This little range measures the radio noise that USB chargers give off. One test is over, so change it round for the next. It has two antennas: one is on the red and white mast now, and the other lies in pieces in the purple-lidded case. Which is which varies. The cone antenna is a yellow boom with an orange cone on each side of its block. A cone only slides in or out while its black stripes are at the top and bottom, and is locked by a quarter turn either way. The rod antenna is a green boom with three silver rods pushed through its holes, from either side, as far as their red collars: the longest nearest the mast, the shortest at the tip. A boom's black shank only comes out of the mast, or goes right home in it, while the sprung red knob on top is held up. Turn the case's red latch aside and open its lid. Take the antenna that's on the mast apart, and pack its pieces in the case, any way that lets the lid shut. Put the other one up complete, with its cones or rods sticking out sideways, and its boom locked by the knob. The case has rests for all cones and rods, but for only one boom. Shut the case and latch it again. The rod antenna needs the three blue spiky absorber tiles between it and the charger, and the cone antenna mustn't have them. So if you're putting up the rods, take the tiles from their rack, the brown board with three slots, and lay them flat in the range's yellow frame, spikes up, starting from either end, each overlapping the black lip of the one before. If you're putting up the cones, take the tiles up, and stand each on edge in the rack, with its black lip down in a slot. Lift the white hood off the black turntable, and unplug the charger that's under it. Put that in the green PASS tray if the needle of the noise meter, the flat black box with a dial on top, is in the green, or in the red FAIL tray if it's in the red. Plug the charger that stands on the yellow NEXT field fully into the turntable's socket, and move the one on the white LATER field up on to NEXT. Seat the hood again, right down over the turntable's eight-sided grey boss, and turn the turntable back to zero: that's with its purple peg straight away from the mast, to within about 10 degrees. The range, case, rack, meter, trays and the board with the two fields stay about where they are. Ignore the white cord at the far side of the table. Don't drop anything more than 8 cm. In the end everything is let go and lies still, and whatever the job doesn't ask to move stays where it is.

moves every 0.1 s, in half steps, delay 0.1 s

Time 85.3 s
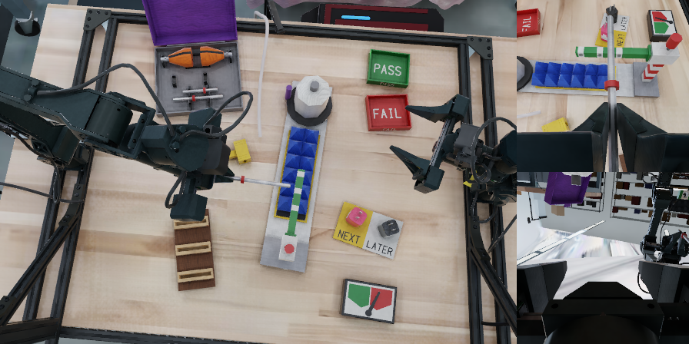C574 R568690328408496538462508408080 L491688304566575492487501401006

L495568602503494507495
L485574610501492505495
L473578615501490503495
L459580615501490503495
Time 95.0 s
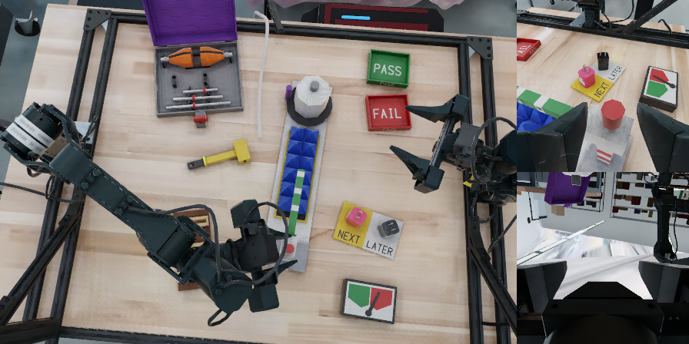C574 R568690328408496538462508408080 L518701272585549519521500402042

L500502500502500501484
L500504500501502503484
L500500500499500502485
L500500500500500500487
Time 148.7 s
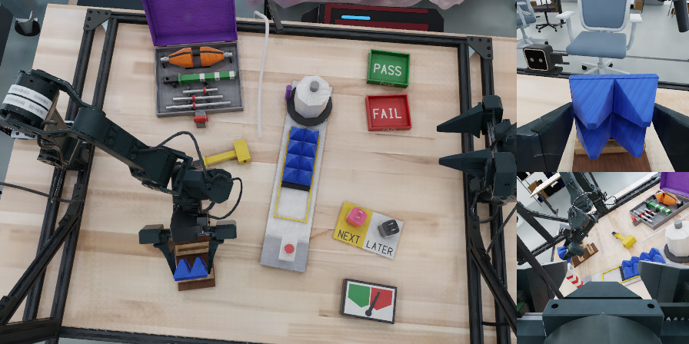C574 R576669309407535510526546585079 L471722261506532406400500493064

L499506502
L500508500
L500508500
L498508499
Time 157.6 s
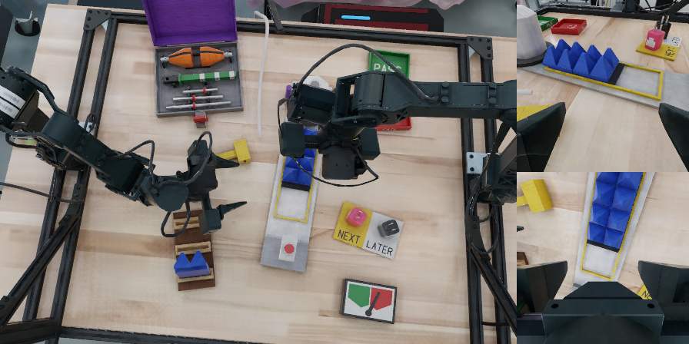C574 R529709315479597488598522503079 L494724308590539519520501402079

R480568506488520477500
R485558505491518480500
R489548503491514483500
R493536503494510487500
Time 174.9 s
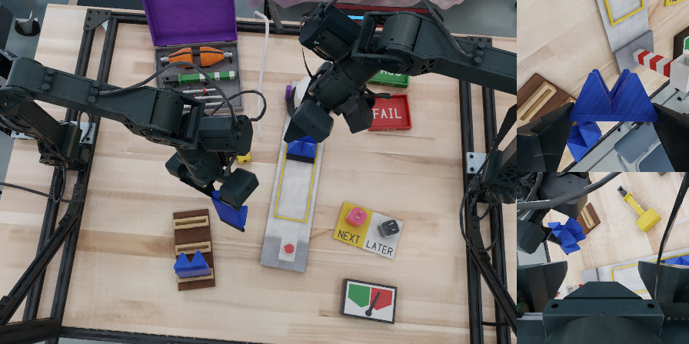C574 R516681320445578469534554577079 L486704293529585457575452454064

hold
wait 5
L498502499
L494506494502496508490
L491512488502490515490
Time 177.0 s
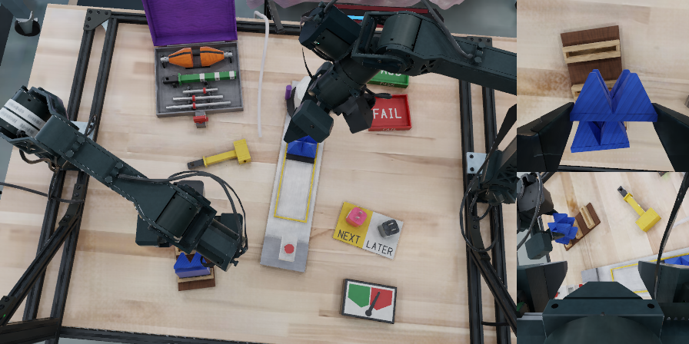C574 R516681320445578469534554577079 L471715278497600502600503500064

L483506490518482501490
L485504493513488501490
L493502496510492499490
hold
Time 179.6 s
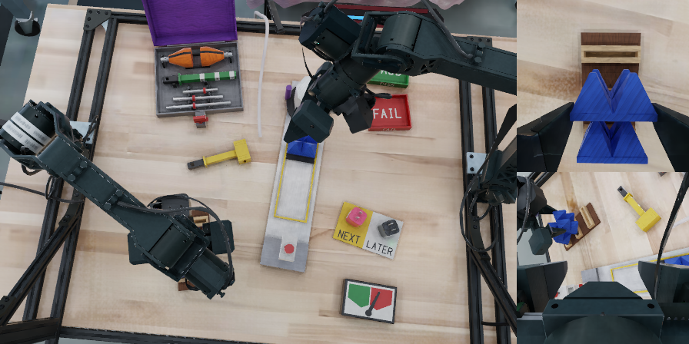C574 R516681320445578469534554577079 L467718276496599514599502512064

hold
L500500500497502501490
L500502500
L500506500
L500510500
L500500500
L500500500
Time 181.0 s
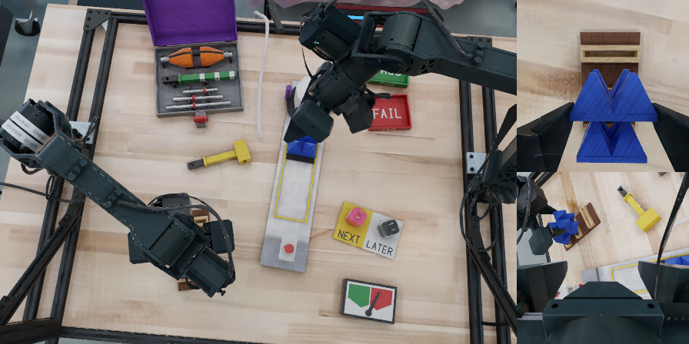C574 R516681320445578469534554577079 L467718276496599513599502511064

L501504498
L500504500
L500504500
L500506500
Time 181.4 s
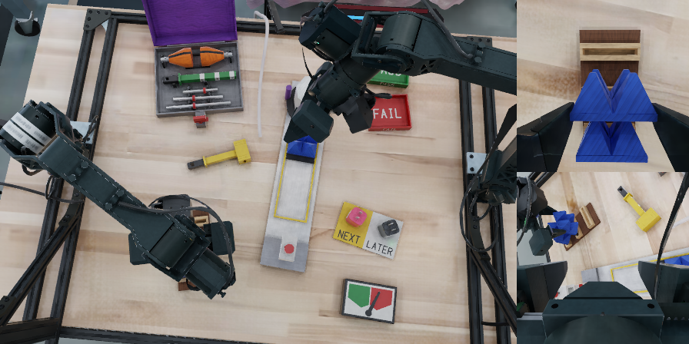C574 R516681320445578469534554577079 L467719275496599513599503511064

L500506500
L500508500
L498510499
L500504500
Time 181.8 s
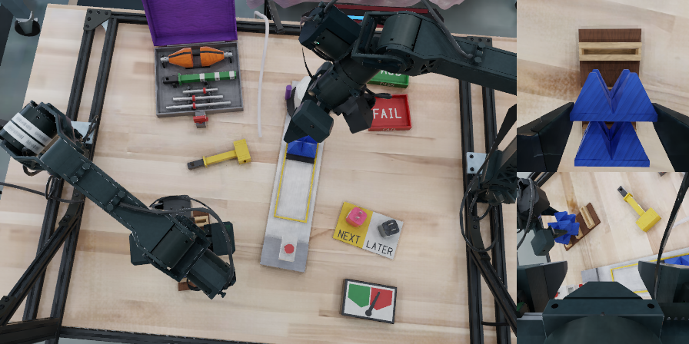C574 R516681320445578469534554577079 L467720275496599513599503511064

hold
hold
hold
L500500500500500500517
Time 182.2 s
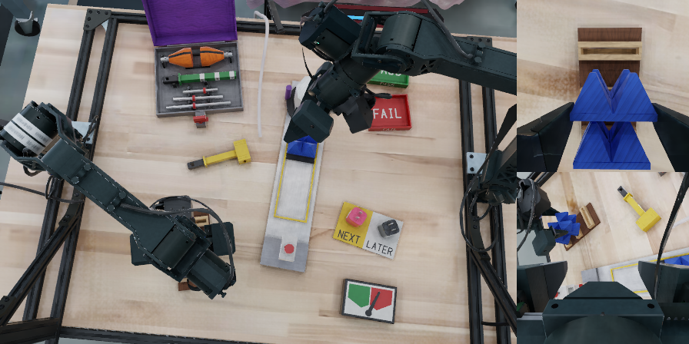C574 R516681320445578469534554577079 L467721275496599513599503511064

L500500500500500500517
L499472502500500500513
L499446502
L497430501
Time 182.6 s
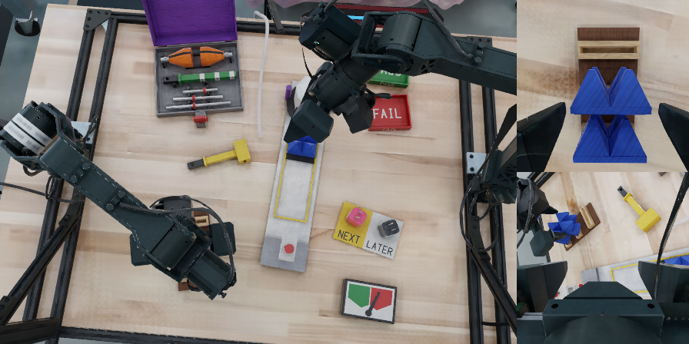C574 R516681320445578469534554577079 L467718275496599512599502511079

L496430502
L499458502
L499486502
hold
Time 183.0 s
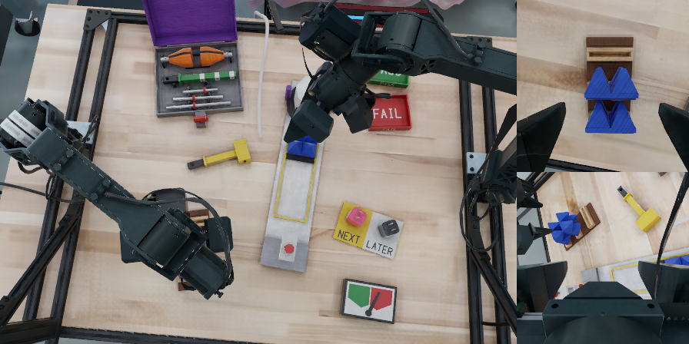C574 R516681320445578469534554577079 L467707276496599513599503511079

hold
hold
hold
L506504506500506496500
L518512520505520484500
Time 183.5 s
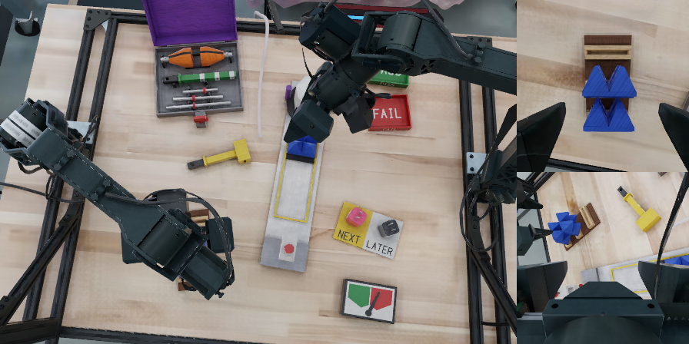C574 R516681320445578469534554577079 L467707276496599513599502510079

L529518536511536474500
L538522546517544468500
L532518547519540469500
L520510533515528479500
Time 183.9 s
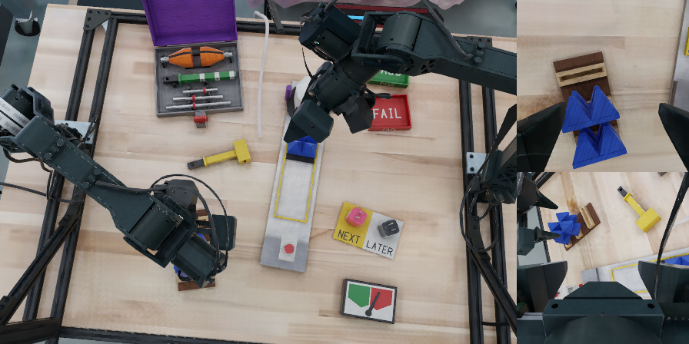C574 R516681320445578469534554577079 L473711283517597518598486485079

L508502514508512491500
hold
hold
hold
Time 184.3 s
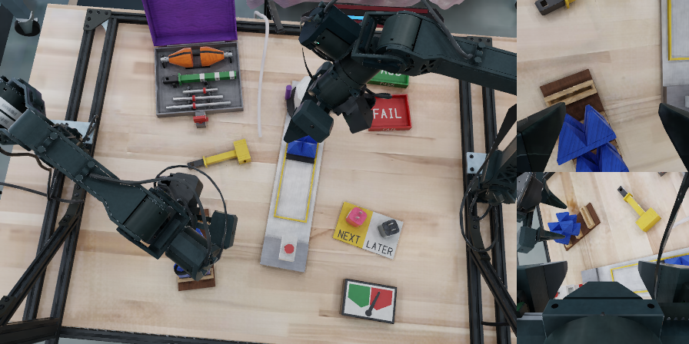C574 R516681320445578469534554577079 L474712286525595521595480476079

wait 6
L503502502
L515508502503506495500
L529516506508514491500
L541522509513520487500
L550526514519522484500
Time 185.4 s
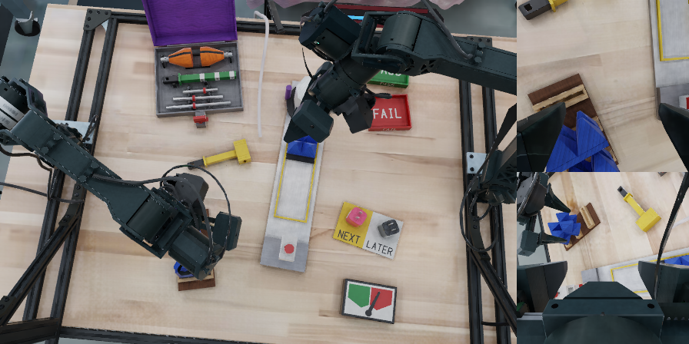C574 R516681320445578469534554577079 L478714287531593522592477470079

L559528519524524479500
L562530526530526478500
L560528532534526478500
L557526537538524479500
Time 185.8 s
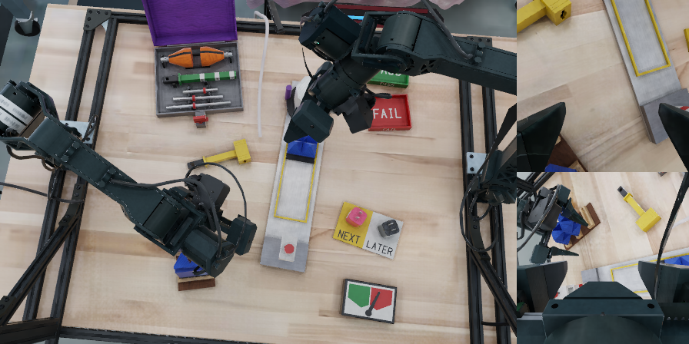C574 R516681320445578469534554577079 L490719291548583529581471450079

L552522541540520480500
L545516546542516481500
L534514548544512485500
L525510548545510487500
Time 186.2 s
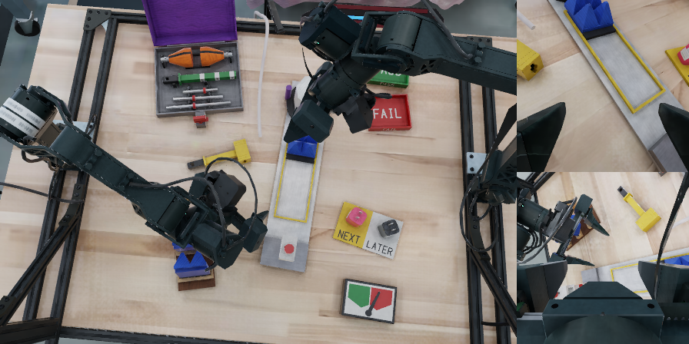C574 R516681320445578469534554577079 L499723298562568539570475433079

L518506548541506490500
L510504546537502492500
L503502542534500495500
L498502534527498498500
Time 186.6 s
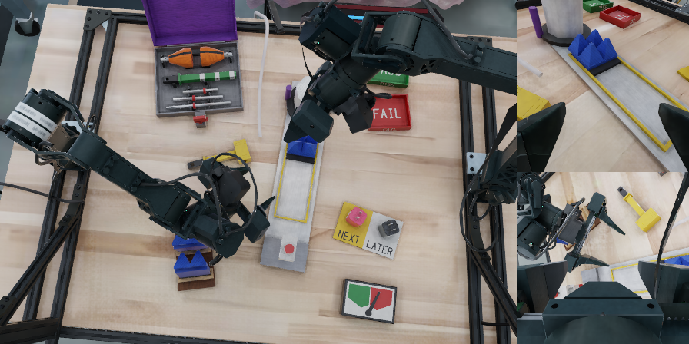C574 R516681320445578469534554577079 L504724309570547554564492424079

L496502526519498500500
L497502517512498500500
L499502506
hold
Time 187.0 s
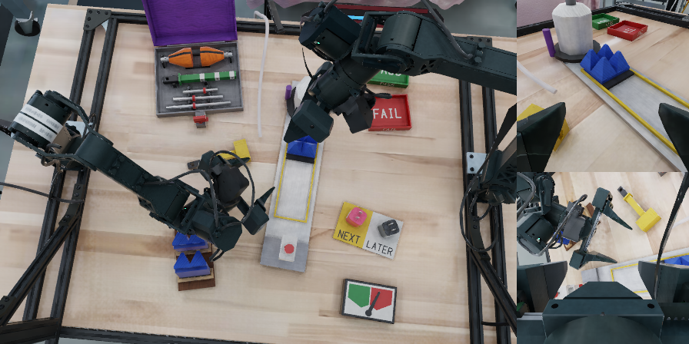C574 R516681320445578469534554577079 L504724313570539559565500424079

hold
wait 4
R499504502499502497500
R499518506496510491500
R500536512490520482500
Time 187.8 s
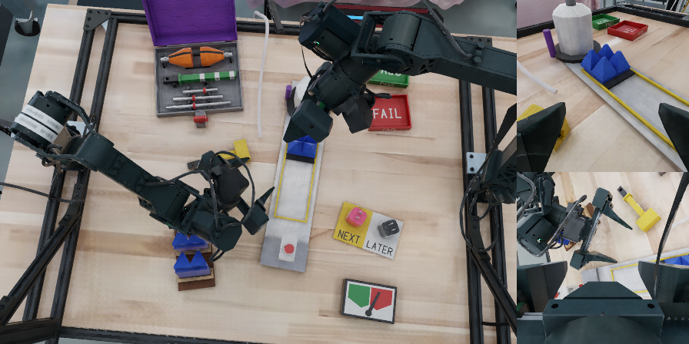C574 R516681320446578470535554576079 L504724313570539559564501424079

R501554514484530472500
R503568518481538465500
R505576522480544460500
R510584522482550456500
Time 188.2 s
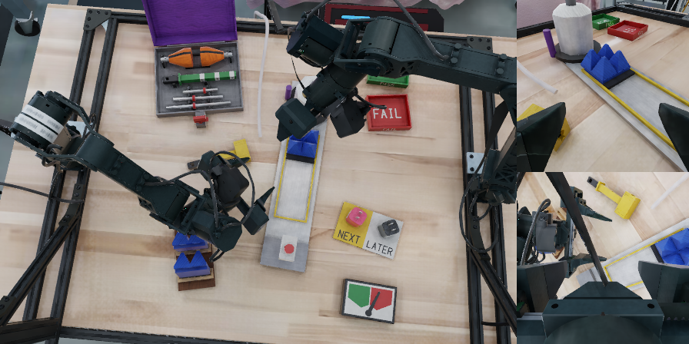C574 R516692323455585472561552560079 L504724313570539559564501424079

R514588523484554453500
R520588521484556453500
R523584521486556454500
R525580520492554455500
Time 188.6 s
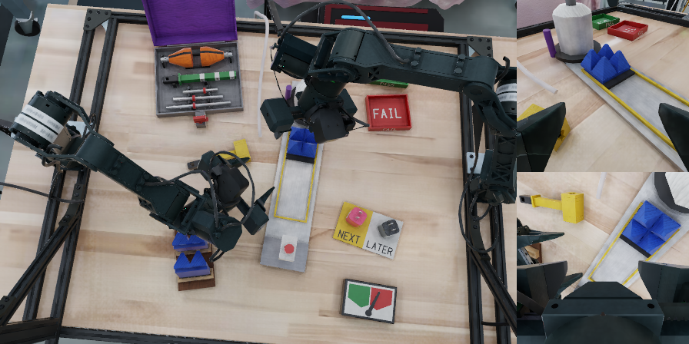C574 R519710329474593476591532526079 L504724313570539559564501424079

R526574518494552459500
R526562515497546466500
R524552510499536471500
R519538507500528477500
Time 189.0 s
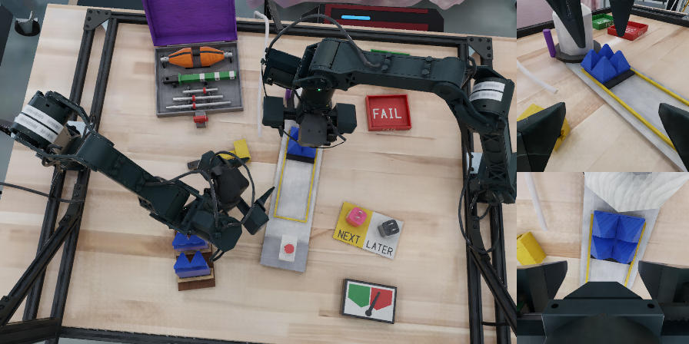C574 R525724333492597478599507492079 L504724313570539559564501424079

R511522504501516487500
R503508502500506496500
hold
hold
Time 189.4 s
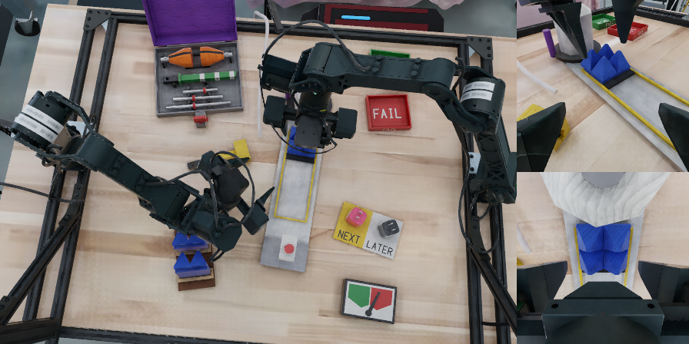C574 R527728334497598479598499482079 L504724313570539559564501424079

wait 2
R502508501
R500514500
R500516500
R500514500
R501512498
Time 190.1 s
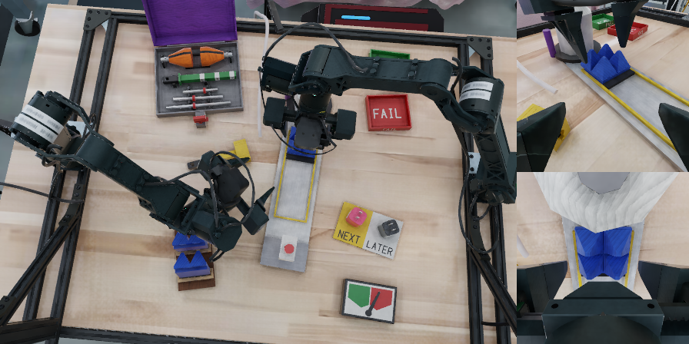C574 R527730334498598479598499482079 L504724313570539559564501424079

R500512500
R498510499
R500510500
R500510500
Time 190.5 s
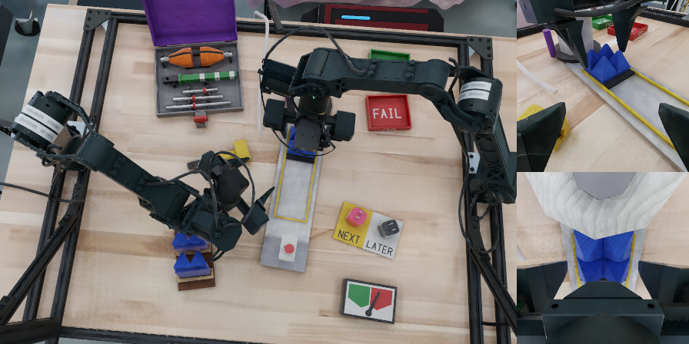C574 R527733334498598479598499482079 L504724313570539559564501424079

R500510500
R500510500
R500510500
R500510500
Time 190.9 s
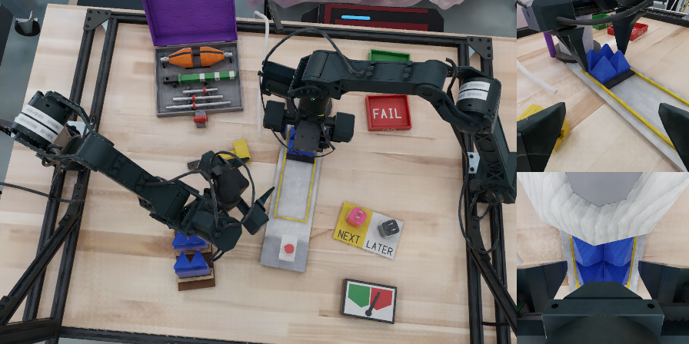C574 R527734334498598479598499482079 L504724313570539559564501424079

R500510500
R500510500
R500506500500500500491
R500502500500500500491
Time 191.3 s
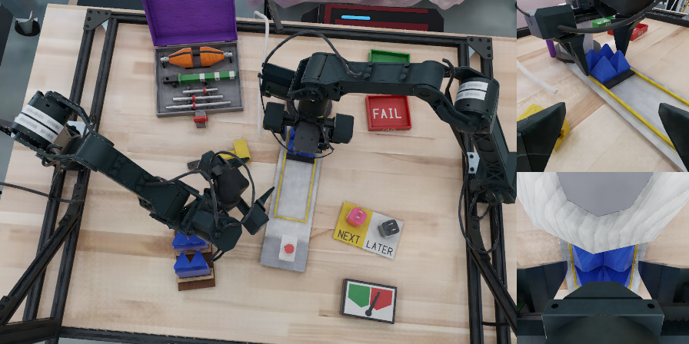C574 R527736334498598479598499482079 L504724313570539559564501424079

R500500500500500500482
R500500500500500500482
R500500500500500500482
R500500500500500500482
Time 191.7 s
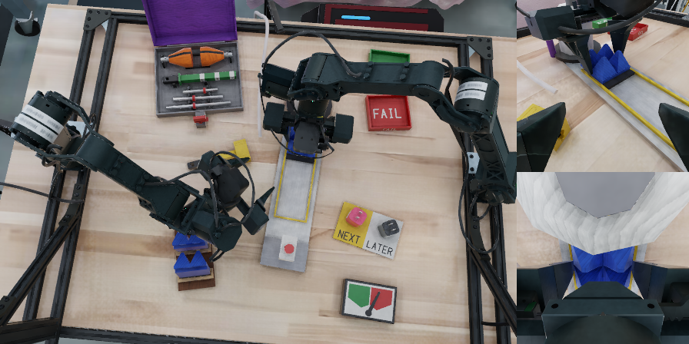C574 R527736334498598479598499482064 L504724313570539559564501424079

R500500500500500500491
R500500500500500500491
R500500500500500500491
hold
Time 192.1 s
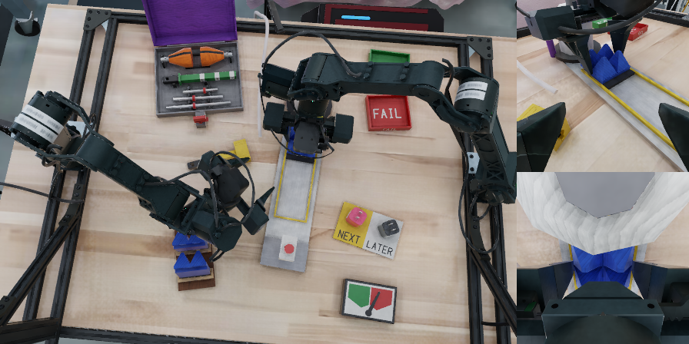C574 R527736334498598479598499482064 L504724313570539559564501424079

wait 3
R501458498
R503414499
R500432500
R500476500
hold
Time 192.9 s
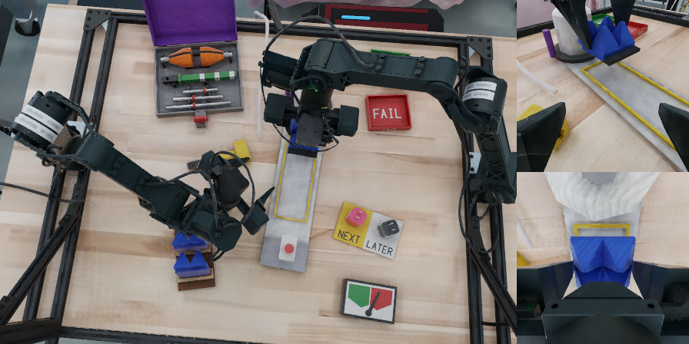C574 R527725334498598479598499482064 L504724313570539559564501424079

hold
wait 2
R498496499501498503490
R491488495500490507490
R483480490500478516490
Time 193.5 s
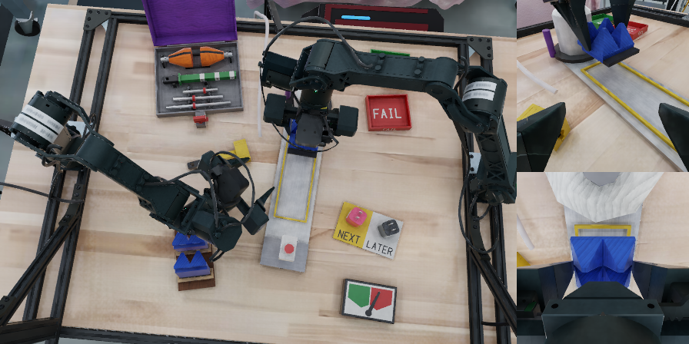C574 R527725334497598479599500483064 L504724313570539559564501424079

R475468487501468526490
R470460484504460533490
R467450478506452536490
R466444475508446540490
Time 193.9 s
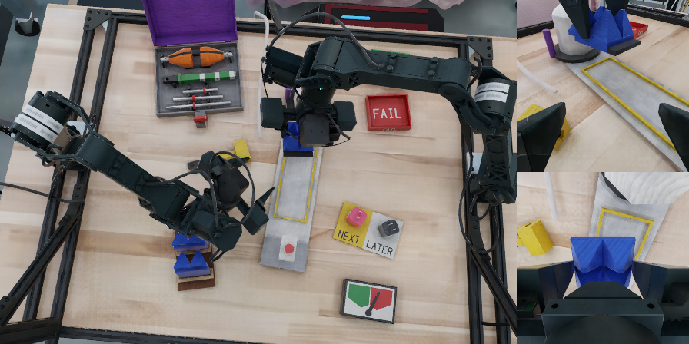C574 R522720331486597478599514502064 L504724313570539559564501424079

R465436472511444544490
R468434471513444548490
R472432469516444547490
R476432469519446546490
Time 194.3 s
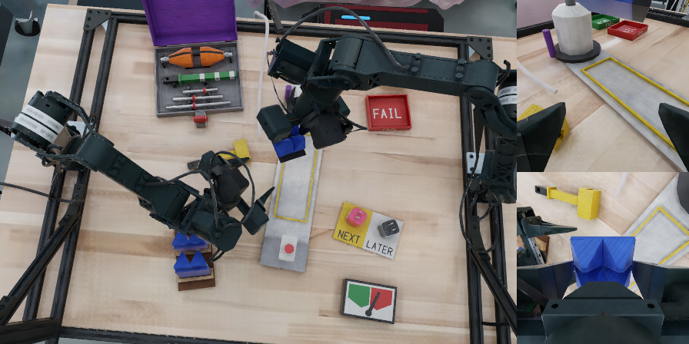C574 R515705324464590475579543544064 L504724313570539559564501424079

R480436471519452542490
R485442475518458536490
R490450478516464531490
R492462481513472524490
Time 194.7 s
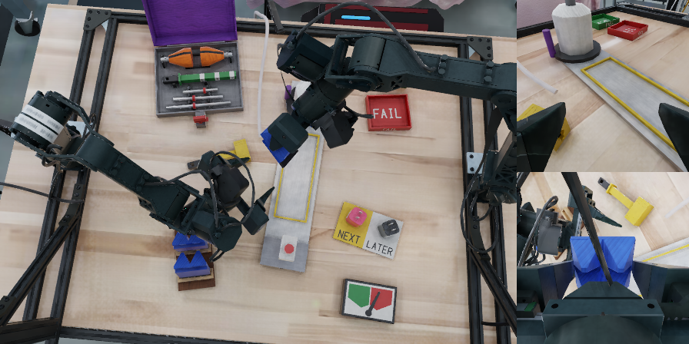C574 R511693318450581471546554571064 L504724313570539559564501424079

R495476490507484516490
R498490496503494507490
hold
hold
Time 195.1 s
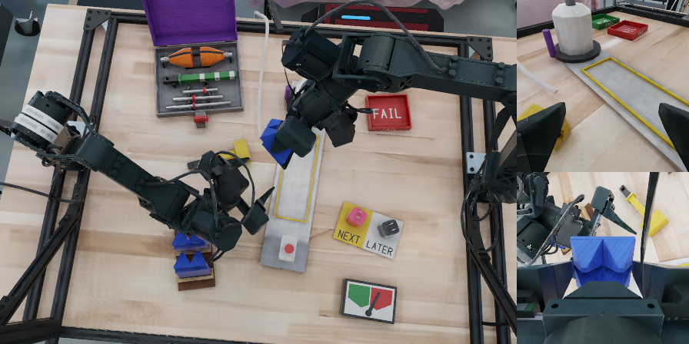C574 R510689316445578469533554577064 L504724313570539559564501424079

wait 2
L500498500
L501500505495502501500
L504496509490506501500
L504496512486508501500
L506492513481510500500
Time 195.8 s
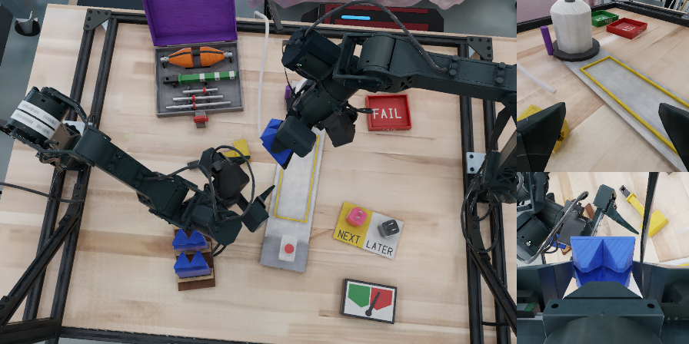C574 R510689316445578469533554577064 L504724315571543556563497422079

L507490516478514498500
L506484518476516497500
L502478515475520494500
L501472514475522492500
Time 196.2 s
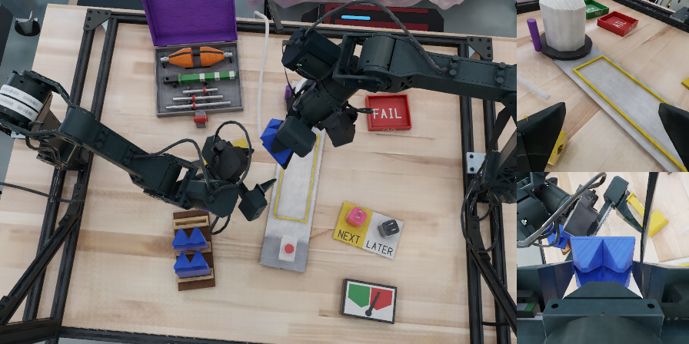C574 R510689316445578469533554578064 L505722317575549544557486419079

L499466513476524490500
L496458511478528487500
L489454510480528483500
L484450507484530481500
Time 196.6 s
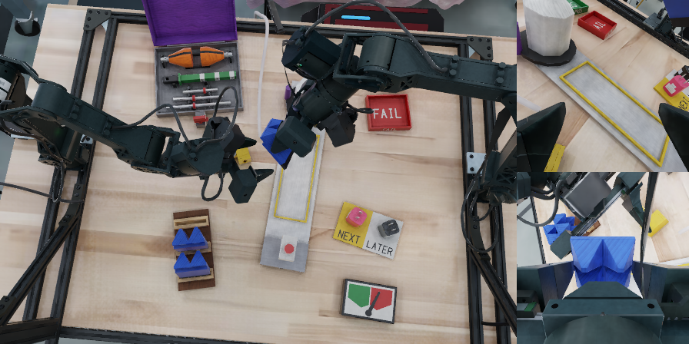C574 R510689316445578469533554578064 L505714320585549519539465415079

L479448504486530480500
L474446501490530478500
L468448499493530477500
L464450497496530476500
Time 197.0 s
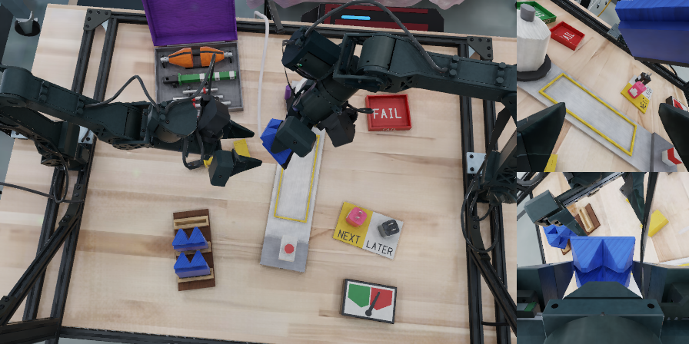C574 R510689316445578469533554578064 L501704321593537497516452414079

L463452496497528477500
L462458493502524478500
L464464494502522480500
L467470492503520483500
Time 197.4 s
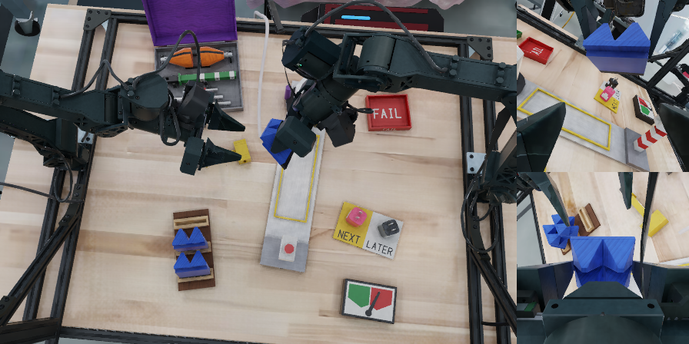C574 R510689316445578469533554578064 L495694321595522479493449414079

L473476495504514486500
L478484494504510489500
L488492497501506494500
L494498499
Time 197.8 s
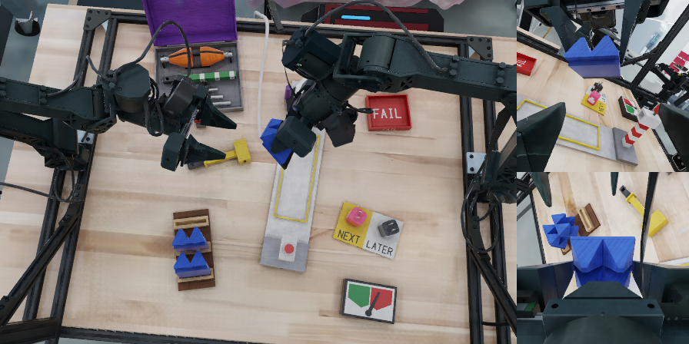C574 R510689316445578469533554578064 L490690320595514471481452414079

hold
hold
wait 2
L504500500502502501500
L517500503503506507500
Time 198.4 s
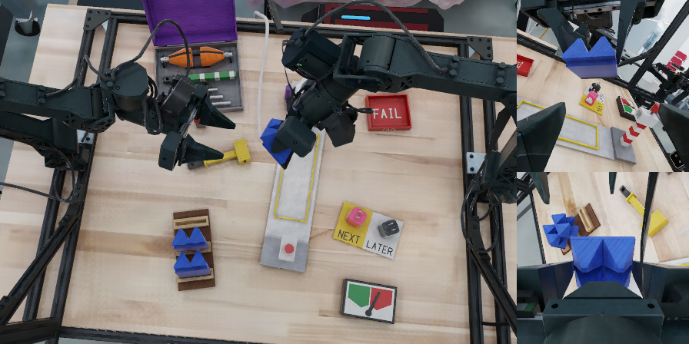C574 R510689316445578469533554578064 L490690320594513470479452415079

L532496510503514514500
L539492517503518518500
L540488522500522519500
L536484526499522518500
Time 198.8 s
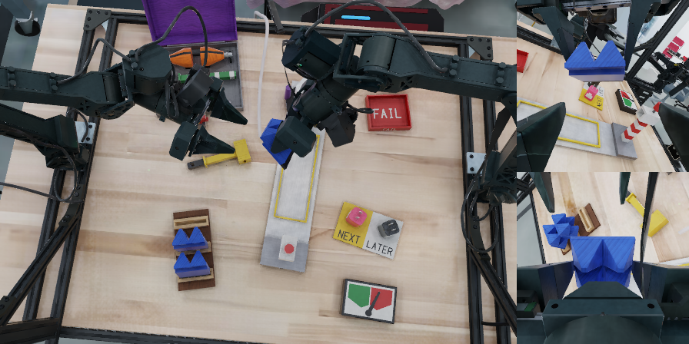C574 R510689316445578469533554578064 L496688322590522461476451416079

L529482529495522516500
L521482524493518512500
L512490514494510506500
L506496506
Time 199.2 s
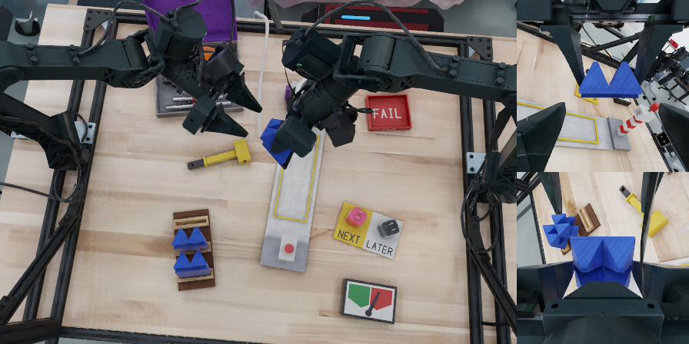C574 R510689316445578469533554578064 L501685327581528449470445422079

hold
hold
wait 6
L506502494
L511502493
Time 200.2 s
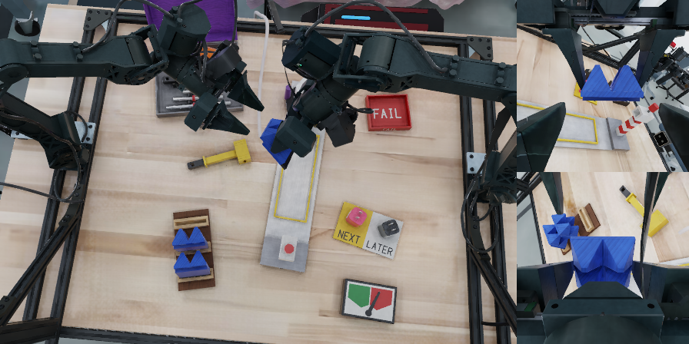C574 R510689316445578469533554578064 L502685328581528448469445423079

L513504489
L512504491
L511504493
L510502495500502500500
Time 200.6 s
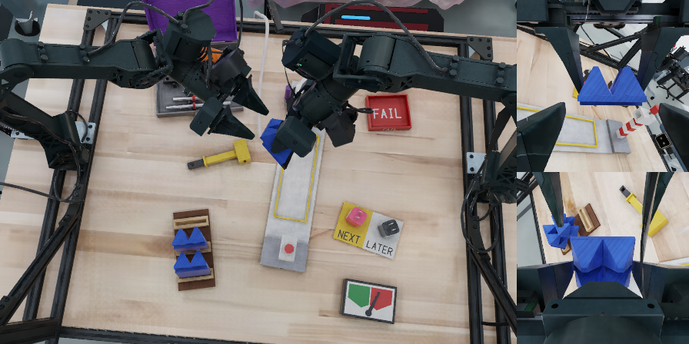C574 R510689316445578469533554578064 L504686326581528448469445422079

L510502495
L509502496
L508504495
L508502495
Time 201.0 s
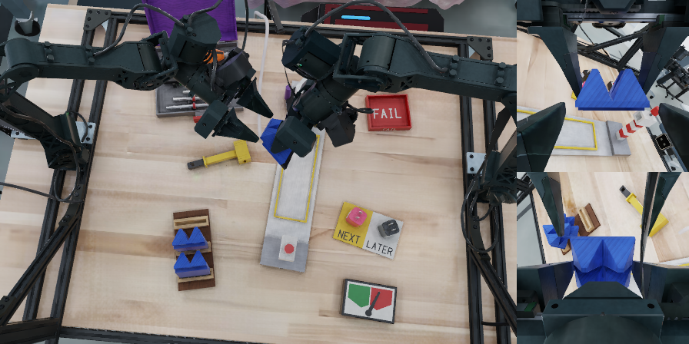C574 R510689316445578469533554578064 L506686325580528447469445423079

L509502493
L508502495
L508502495
L508504495
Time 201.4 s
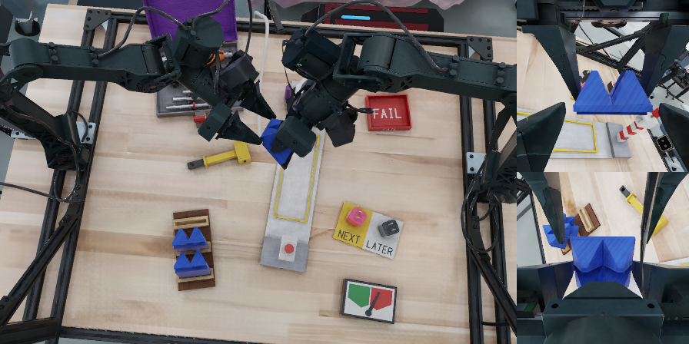C574 R510689316445578469533554578064 L507687324580528447469445423079

L509502496
L508502495
L508502495
L504502498500502500491
